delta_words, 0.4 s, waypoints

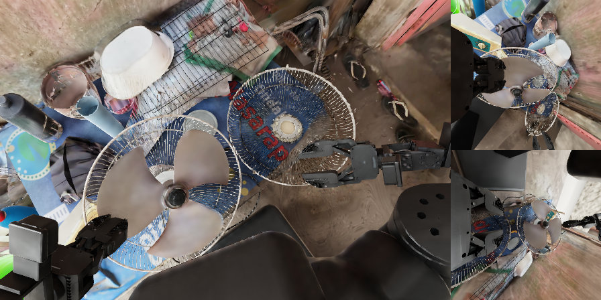R 207 626 152, -86 51 2, -22 -40 89, 42. L -225 541 8, 18 81 56, 97 -6 -23, 0. Camera 793, 1 95 30, 100 -1 0

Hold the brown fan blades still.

R left 55 up 11 near 17 tipnear 10 cw 1 tipleft 5 L tipaway 0
